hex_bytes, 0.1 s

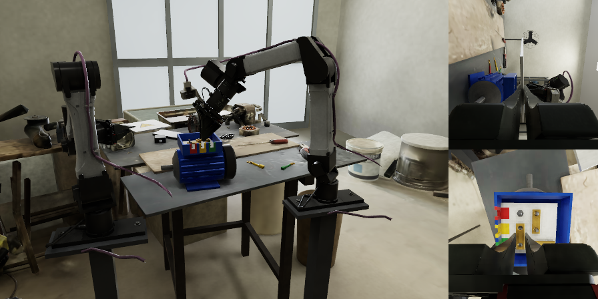R -70 313 1055, -64 75 -17, -27 -1 96, 15. L -311 295 1087, 57 1 82, -1 -100 2, 4. Camera 484, 0 32 95, 100 0 0

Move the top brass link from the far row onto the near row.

800800800800800800FFF800800800800800800FFF
